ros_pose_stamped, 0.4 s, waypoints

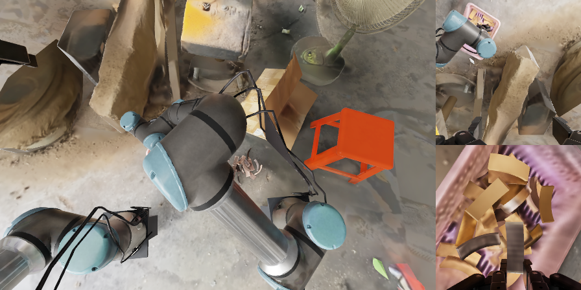R 362 165 -386, -12 -35 -93, 6 -94 35, 23. L 375 366 239, 50 -2 -87, 0 100 -2, 88. Camera 80 -1 566, 29 -7 -96, -9 -100 4
right_pose: {position: {x: 0.3619, y: 0.1648, z: -0.3856}, orientation: {x: 0.982, y: 0.017, z: -0.065, w: 0.177}}
right_gripper: {position: 0.0227}
left_pose: {position: {x: 0.3752, y: 0.3659, z: 0.2390}, orientation: {x: 0.000, y: 0.966, z: -0.008, w: 0.257}}
left_gripper: {position: 0.0876}

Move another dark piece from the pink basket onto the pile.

right_pose: {position: {x: 0.3546, y: 0.1363, z: -0.3458}, orientation: {x: 0.983, y: 0.006, z: -0.062, w: 0.175}}
right_gripper: {position: 0.0000}
